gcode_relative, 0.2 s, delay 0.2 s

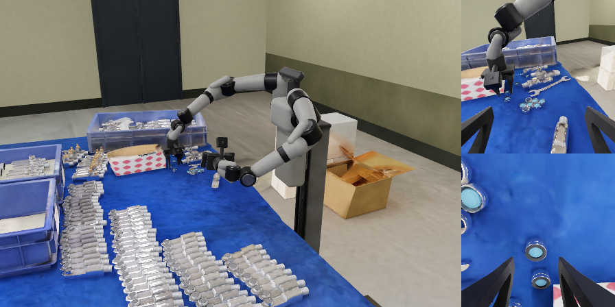R 527 -175 41, 0 0 -100, 100 7 0, 42. L 412 123 177, -8 -100 3, -99 8 -12, 89. Camera 908 1703 787, -32 -88 -34, -94 34 0

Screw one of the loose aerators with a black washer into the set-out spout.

T1 G91 G1 X0.0 Y0.0 Z0.0 A0.0 B0.0 C0.0 S42.1
T2 G91 G1 X-5.0 Y1.8 Z-8.7 A0.6 B2.3 C0.2 S89.4
